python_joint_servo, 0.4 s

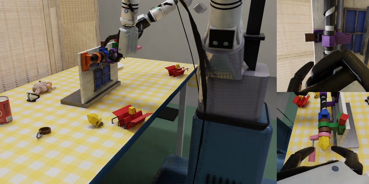R joints 44 -48 24 -113 158 -28 172, 432 -186 221, -8 71 -69, 100 2 -10, 36, tips -7 71 134, -6 129 141, -14 89 85, -32 88 81, -51 93 79. L joints -133 -67 36 -93 -21 -28 -166, 422 67 210, 94 3 -34, -34 0 -94, 41, tips 14 67 134, 15 129 142, 20 86 84, 37 87 77, 55 94 72. Camera -49 878 391, 36 -86 -35, -92 -39 0
right.servo_j([0.776, -0.838, 0.412, -1.981, 2.759, -0.492, 3.006])
right.gripper.move(0.036)
right.move_thumb(-0.007, 0.071, 0.134)
right.move_index(-0.006, 0.129, 0.141)
right.move_middle(-0.014, 0.089, 0.085)
right.move_ring(-0.032, 0.088, 0.081)
right.move_little(-0.051, 0.093, 0.079)
left.servo_j([-2.329, -1.166, 0.623, -1.619, -0.369, -0.489, -2.889])
left.gripper.move(0.041)
left.move_thumb(0.014, 0.067, 0.134)
left.move_index(0.015, 0.129, 0.142)
left.move_middle(0.020, 0.086, 0.084)
left.move_ring(0.037, 0.087, 0.077)
left.move_little(0.055, 0.094, 0.072)

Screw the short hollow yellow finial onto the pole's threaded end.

right.servo_j([0.776, -0.836, 0.411, -1.980, 2.760, -0.501, 3.005])
right.gripper.move(0.043)
right.move_thumb(-0.007, 0.072, 0.134)
right.move_index(-0.006, 0.128, 0.141)
left.servo_j([-2.327, -1.168, 0.614, -1.643, -0.373, -0.460, -2.885])
left.gripper.move(0.042)
left.move_little(0.056, 0.094, 0.073)
